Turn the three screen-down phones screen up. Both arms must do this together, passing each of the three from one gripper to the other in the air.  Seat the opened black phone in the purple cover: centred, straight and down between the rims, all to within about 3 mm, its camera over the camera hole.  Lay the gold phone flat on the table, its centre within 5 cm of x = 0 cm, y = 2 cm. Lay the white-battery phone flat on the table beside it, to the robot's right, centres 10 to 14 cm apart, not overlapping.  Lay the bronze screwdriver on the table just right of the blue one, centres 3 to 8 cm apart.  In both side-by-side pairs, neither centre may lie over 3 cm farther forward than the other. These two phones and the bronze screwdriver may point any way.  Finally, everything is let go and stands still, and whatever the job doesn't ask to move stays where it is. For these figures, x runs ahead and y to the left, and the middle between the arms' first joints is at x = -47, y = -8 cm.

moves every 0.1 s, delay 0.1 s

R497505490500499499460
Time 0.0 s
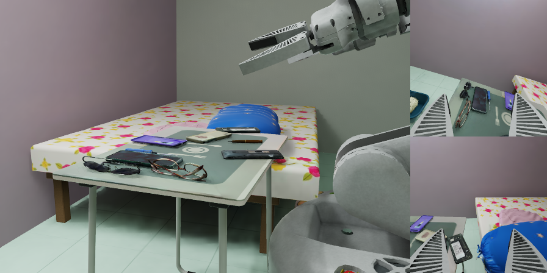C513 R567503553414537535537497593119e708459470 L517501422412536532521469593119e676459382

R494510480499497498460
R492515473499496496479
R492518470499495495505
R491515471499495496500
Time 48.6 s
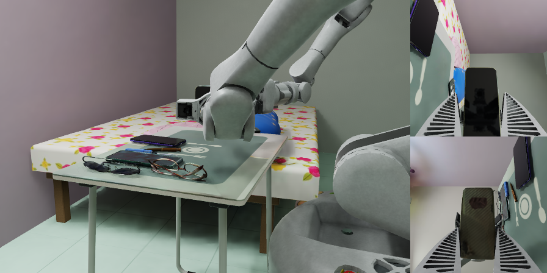C513 R515529493433500426500600500066e629467570 L506529493498501600500400501083e541458374

L499499504
L499499504
L500499504
L500499503500500500493
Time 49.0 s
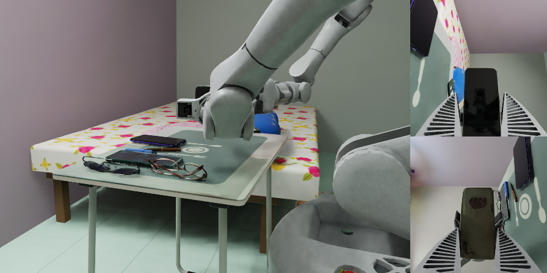C513 R515529493433500426500600500066e629467570 L506529494497501600500400501083e541459375

L499499501500500500493
L500499501500500500475
L500499501500500500480
L500500501500500500489
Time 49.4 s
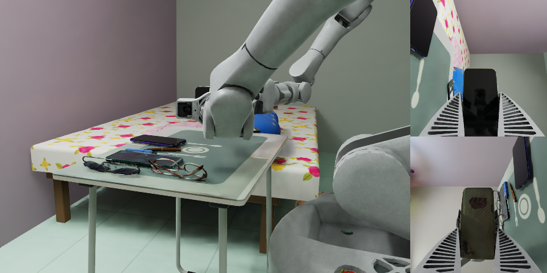C513 R515530493433500426501600500066e629467570 L506529495497501600500400501067e540459375

L500500501500500500489
L500500501500500500489
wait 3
R501500500500500501521
R501500500500500500521
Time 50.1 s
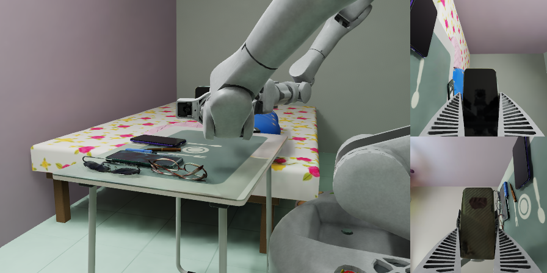C513 R515529493433500426500600500068e629467570 L506529495497501600500400501067e540459375

R501501500500500500515
R501503501
R506502507
R511502513
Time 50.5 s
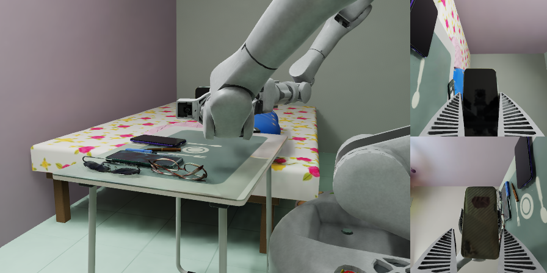C513 R515529493433499426499600499085e630466570 L506530495497501600500400501067e540458374

R519503522502500499500 L500501497497501502490
R524503527503499499500 L501503495493501504490
R515501520 L500503496494501503490
R509502516507499499500 L500505493490502505490
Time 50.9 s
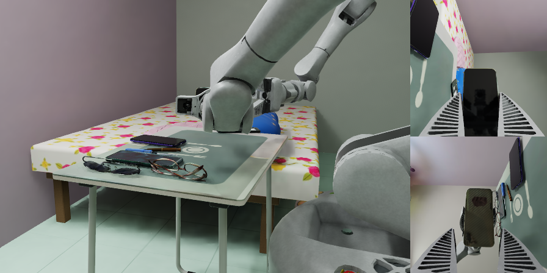C513 R522530501433501425500600502085e634463572 L506530495498506600503400506067e540456372

R509505518513497499500 L501509491485502508490
R507503521515497499500 L500508488483502510490
R504502519514497499500e515483508 L500508487483502510490
R504502517514497499500e514485507 L499507488482503510490
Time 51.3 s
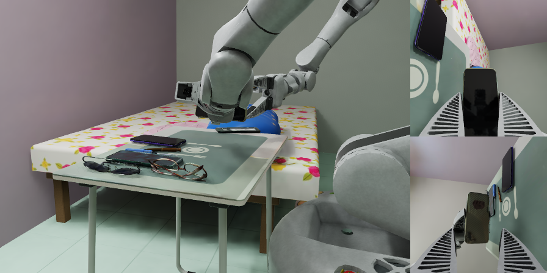C513 R525532507437515424501598518085e638457576 L507534492499526596514404526067e541448365

R506505517514497498500 L499507488482503510490
R506504517515497498500 L499506489483502510490
R505502517515497499500 L499506489483502510490e507486487
R504502517514497499500 L499506489483503510490
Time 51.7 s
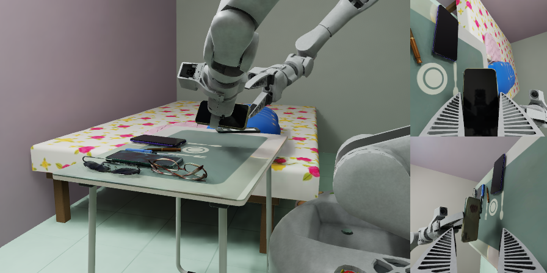C513 R528534514441534427502591541085e643450578 L505537487496552585530419551067e543438359

R504502517514497499500 L506512487482503508490
R504502516514497499500 L505511488482503509490
R504501516514497499500 L502507490483503510490
R504501516515497499500 L501507490483503510490
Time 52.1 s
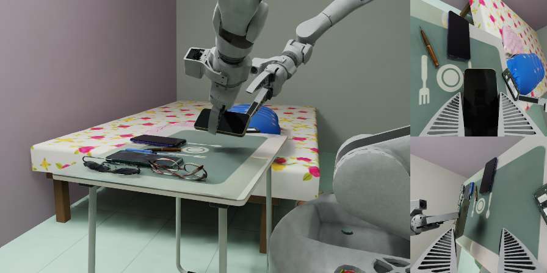C513 R530536520445548432502583556085e646446579 L507542483492569572539436566067e543435358

R503502516515497499500 L501507491482503510490
R504502516514497499500 L502507492482504509490
R504502516514497498500 L504507493483504509490
R504502516514496498500 L505508492483504509490e490508516
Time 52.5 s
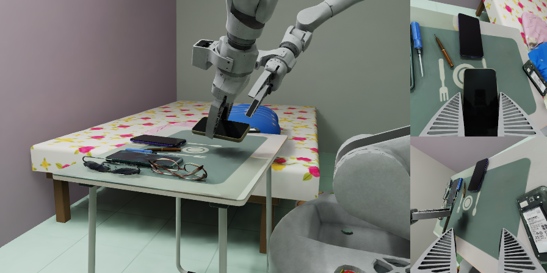C513 R532538526449563441502569572085e648442580 L506545478483583553549461578067e540434361

R504502516514496499500 L505508492483504509490
R505502516515497499500 L506509493484504508490
R505502515515497499500 L506508494486503507490
R504502515514496499500 L503506497489503506490
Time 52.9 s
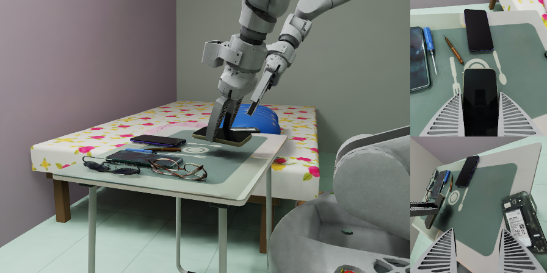C513 R535540533454575453499553585085e648440580 L507548474474591533555486582067e536437368

R504503515514496499500 L503507498491502504490
R505503515515496499500 L501511498493501503490
R505502514515496499500 L501515497495501502490e492498516
R505502515514497498500 L497512499498501502490
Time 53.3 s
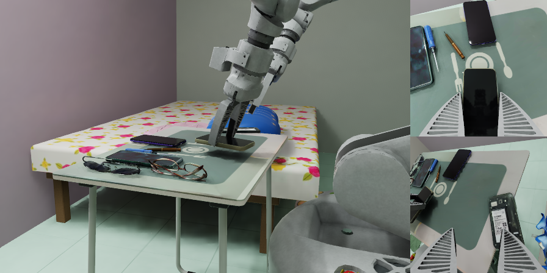C513 R537541539458584467496535594085e648439580 L509553473470593523558499582067e533439375

R504503515514497498500 L494508501
R504502513513496499500 L497508499
R503501509511496499500 L500508498e496495506
R502501508509497499500 L499506498e495492507
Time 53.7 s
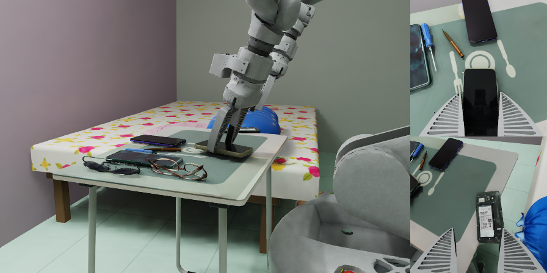C513 R539543545461590482492516598085e646438581 L509556473469593522559500581067e532439378

R501500504505498500500 L493498501
R501501503504499500500 L495499501
R502501505505499499500 L498502499
R503502505505499499500 L499503498
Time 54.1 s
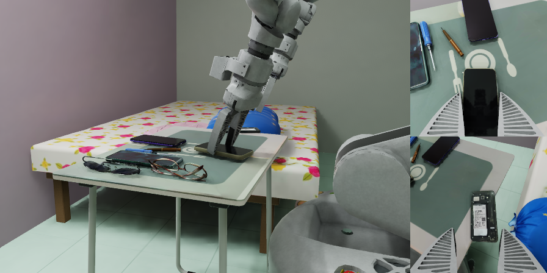C513 R539543548462592490490507599085e644438581 L508557473469592522558500581067e531437380

R503501504505498499500 L499503498e496491507
R503502504505498499500 L499503498e495489508
R502501503504499500500 L494497502
R502501501 L496498501
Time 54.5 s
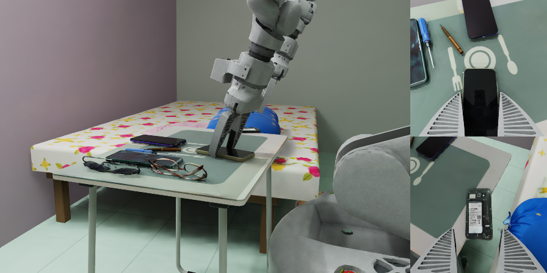C513 R540544550463593494488502599085e643438581 L509558473469592522559500581067e530435381

L498501499
L499501498
hold
hold
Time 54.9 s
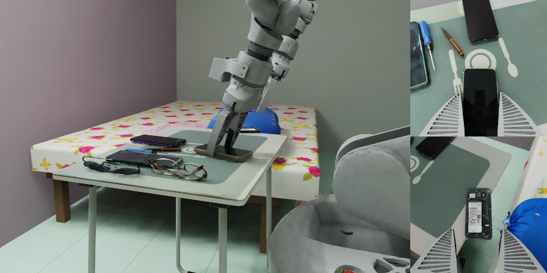C513 R540544550463593495488501599085e643438581 L508558473469592522558500581067e530434381

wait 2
R493509499 L500500499500500500516
R487517498 L500500500500500500516
R486522496 L500500500500500500513
R487522495 Le497492506
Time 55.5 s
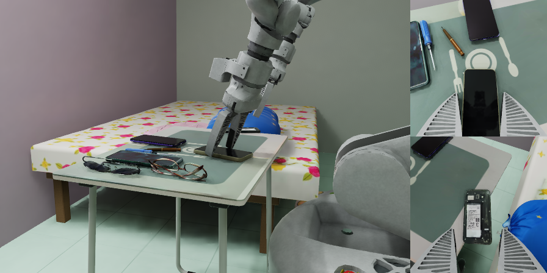C513 R537548550462592496488500599085e640439581 L508558473469592522558500581080e529434381

R491520496 L500492500e496486505
R494517497 L496479504
R498512498 L499479501
R499508498 L500482499
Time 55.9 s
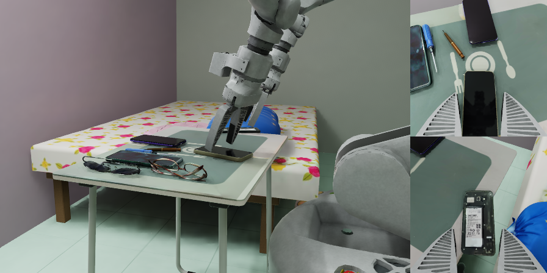C513 R533554549462593496488500599085e635442580 L508554473469592522558500581081e529430382

R500506499 L500485500
R500505499 L501488499e498482504
R500504500 L501491499e497481505
R500503500 L497488503
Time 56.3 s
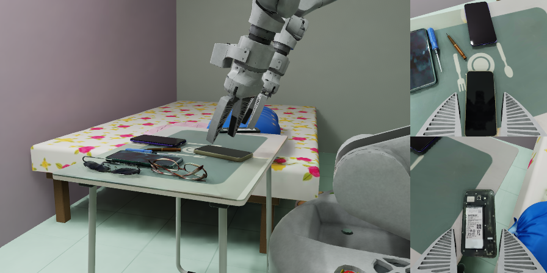C513 R533556549462593495488500599085e634442580 L508549473469593522558500581081e529425381

R500502500 L499492502
R500504499 L502498499
R500506499 L501501498e498488507
R500505499 L501502498e497485509
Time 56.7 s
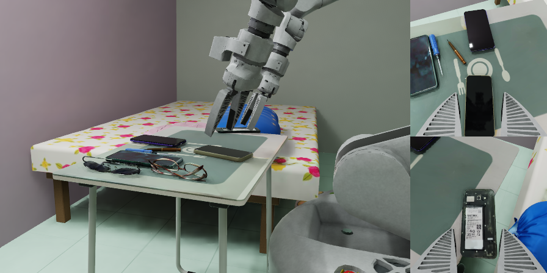C513 R533557549462593495488500599085e634443580 L508546473469592522558500581081e528422382

R500504500 L497496503
R499505500
R500504500 L502502498
L501502498e499492506
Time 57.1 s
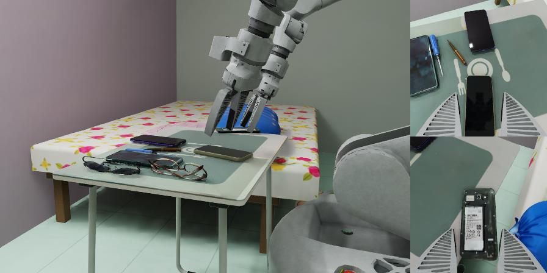C513 R532559549462593495488500599085e633443580 L508546474468592522558500581081e528419384

L501502499e499492505
L498498501
hold
L501501498
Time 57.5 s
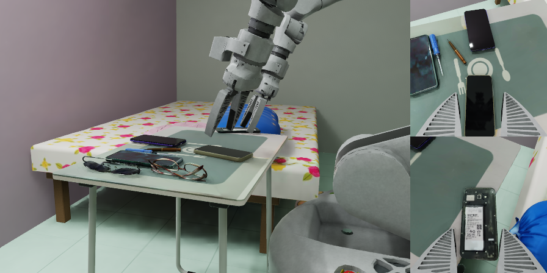C513 R533559549463593495488500599085e633443580 L508546474469592522558500581081e528418385

hold
hold
hold
hold
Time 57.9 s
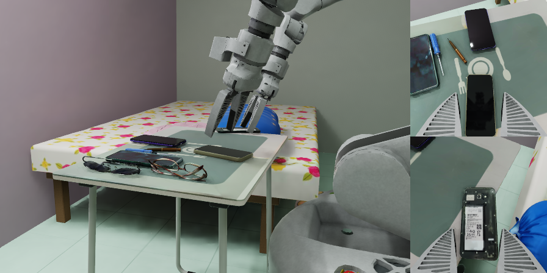C513 R533559549463593495488500599085e633443580 L508546473469592522558500581081e528417384

R500500500501500499470 L501499502504499498500
R500500500501500499470 L501497503508499496500
R500499499500500500487 L499495502512498494500
R500499500500500500489 L499494502514498492500
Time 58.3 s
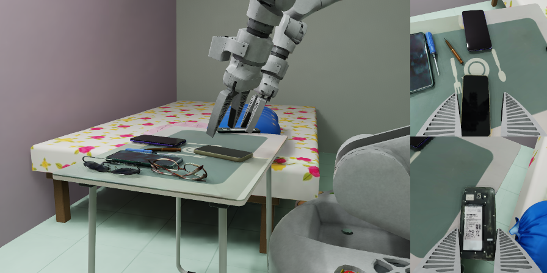C513 R532559549463593496488500599067e632444580 L509545475473591530557491581081e529418380

R500498500500500500489 L498494501516497491500
R500498500500500500489 L496494499516496492500
R500486500 L497495498516496491500
R500474499 L499496499516497491500
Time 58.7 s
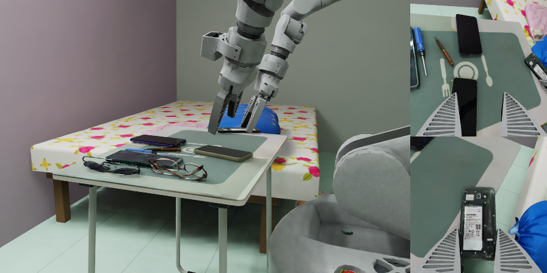C513 R533558548463593496488500599067e633443580 L509541478483585550552465578081e535419367

R494466493495502501490 L498497498515497492500
R492465486489503502490 L499497498515497491500
R494476491492502502490 L499500497509498494500
R493488488489503502490 L499501497509498494500
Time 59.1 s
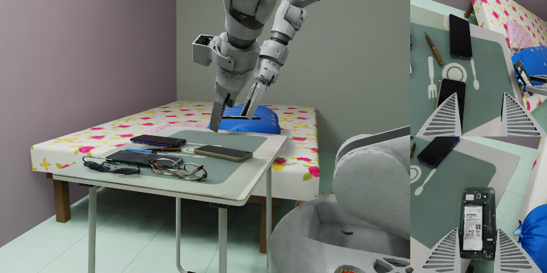C513 R531546545462592488491509599067e635440581 L509539479490573568544442568081e540422360

R491493478483504502490 L501497501514498492500
R489494477481505502490 L500498499515497491500
R490496477481506502490 L501498499515496490500
R490496477481506502490 L501498501516496490500
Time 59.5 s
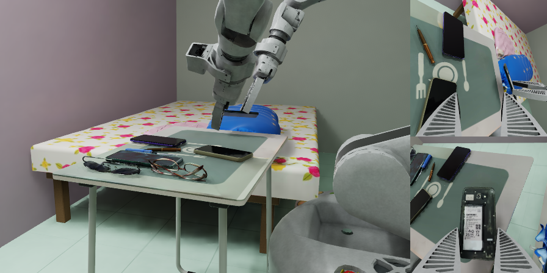C513 R528544535459586470494531595067e637440581 L510536481496559581535425556081e541425359

R491496477481505502490 L500498501516497491500
R490496477481505502490 L501499502516498491500
R490497476481505502490 L501499502516497491500
R491497475481505502490 L502499503515497491500
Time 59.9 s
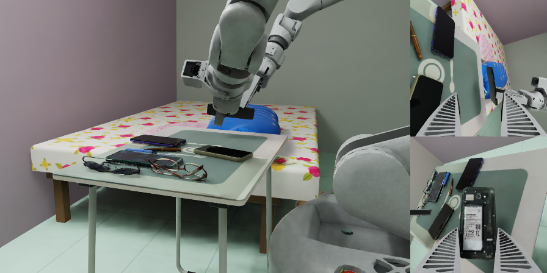C513 R524541524452571448499558581067e638444580 L510532483499535594521408534081e539433362

R492498474481505502490 L502498503515498491500
R492498475481505502490 L502498503514498492500
R492498475481505502490 L504500503512499492500
R492498475481505501490 L504501503510499493500
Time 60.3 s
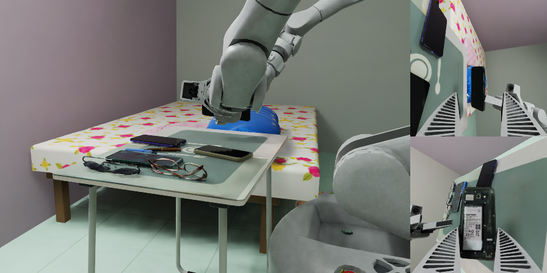C513 R520539513446553435502578562067e637449578 L510530484498515599509402515081e537442368

R492499474481505501490 L503501503508499495500
R493499475481505502490e495525490 L503501502506500496500
R494499477482504502490e496526489 L502501501504500497500
R499503485488503500490 L501501501e502508501
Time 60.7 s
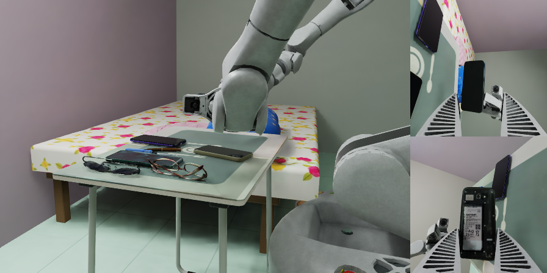C513 R516536505441535427502591542067e634455576 L510529485498506600504400506081e537447372

R500498491488503500490 L501500501502500498500
R497489495484504502490 L502503499502500498500
R498494497489503501490 L502503499
R500497498491502500490
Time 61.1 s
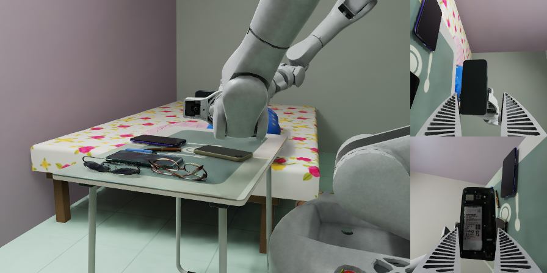C513 R516534501437520425502597525067e633462573 L510529485498503600502400503081e537450373

R499492499490503501490 L500500500501500499500
R500494500491503501490
R501495500492502501490
R499497500495501500490
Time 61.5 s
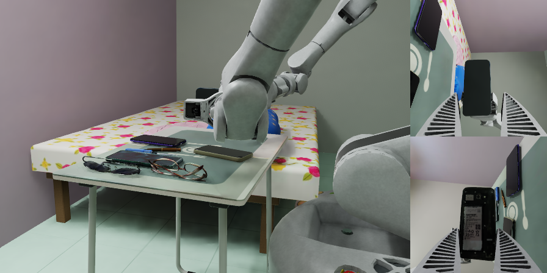C513 R516532500435510425501599512067e633465571 L511529486498502600501400502081e537450374

R500497499495501500490 L500499500501500499500
R499494500493502501490 Le503506498
R500495500492502501490 L500500501501500499500e504506498
R500497500494501500490 L503505498
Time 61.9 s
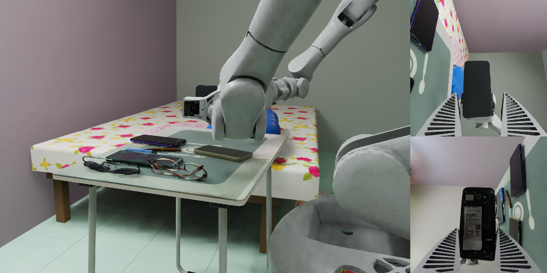C513 R515530501433503426500600504067e632467570 L510528486498501600501400501081e537451374

hold
hold
hold
hold
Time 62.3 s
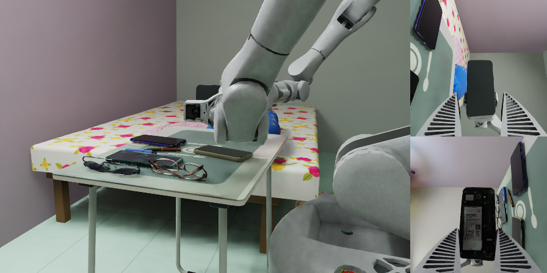C513 R515529500433501426500600501067e632468569 L511529486498501600500400501081e538452374

hold
hold
hold
L495500510
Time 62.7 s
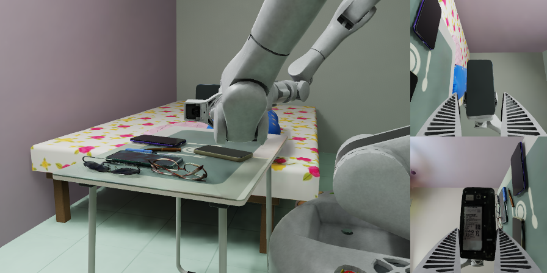C513 R515529500433500426500600500067e632468569 L511529486498501600500400501081e538452374

L492500520
L491498525501500499500
L492498522
L495498515
